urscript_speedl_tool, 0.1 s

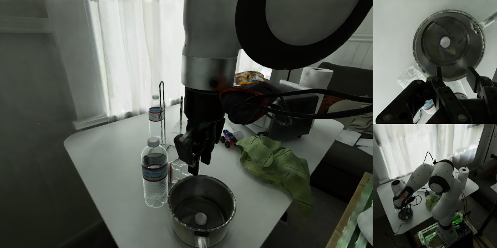R 35 248 304, -1 100 0, -62 -1 -78, 42. Camera 419, 1 45 89, 100 -3 0

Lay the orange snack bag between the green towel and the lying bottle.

speedl(in_tool([-0.045, -0.128, -0.057, 0.01, -0.08, 0.20]), a=5)
rq_move(133)
